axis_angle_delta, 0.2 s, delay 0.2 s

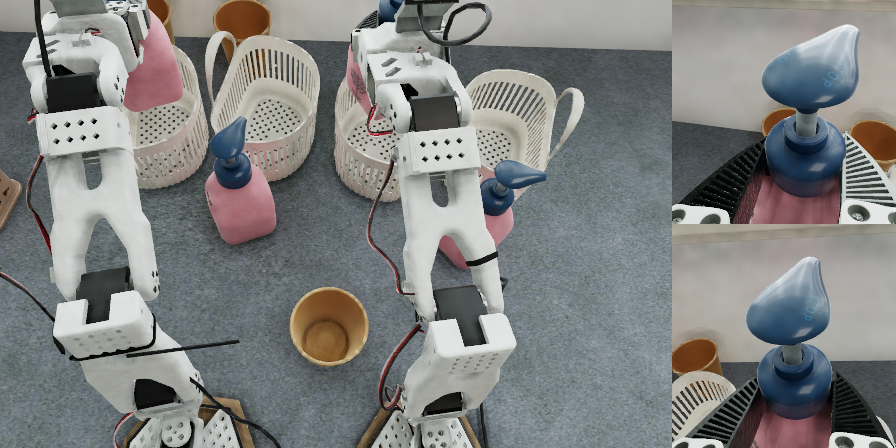R 349 -62 235, 94 13 -31, 15 -99 2, 35. L 348 193 231, 93 21 -32, 22 -98 -1, 34. Camera -13 4 553, 43 -5 -90, 2 -100 6

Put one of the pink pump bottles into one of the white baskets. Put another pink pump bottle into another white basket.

right position: 0.9 -0.6 -5.0; rotation: -0.33 0.92 -0.20 2.3; gripper: 2.3
left position: 1.1 1.0 -4.6; rotation: 0.84 -0.54 0.11 1.7; gripper: 2.3
